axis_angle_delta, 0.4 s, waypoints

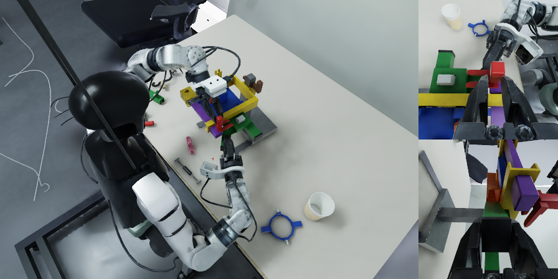R 263 -92 173, 53 85 2, -3 0 100, 22. L 253 -56 255, -11 -73 -68, -99 14 1, 13. Camera -35 -357 824, 34 40 -85, 76 -65 0

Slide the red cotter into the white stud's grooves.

right position: 0.0 0.0 0.3; rotation: 0.78 -0.61 -0.13 1.0; gripper: 0.0
left position: 0.8 -0.1 -0.7; rotation: 0.08 -0.82 0.56 0.8; gripper: 0.0
